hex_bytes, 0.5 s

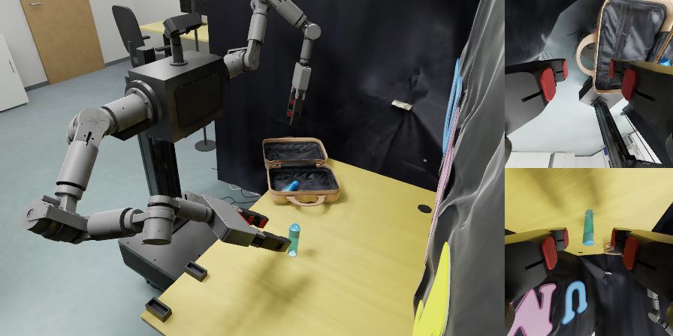R 71 822 815, 65 64 41, -54 1 84, 106. L 215 815 1655, -15 98 -16, 2 -16 -99, 106. Camera 978, 0 56 83, 100 0 0

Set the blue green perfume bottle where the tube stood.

8A27FAC867E259F7D700D800800800800800800001
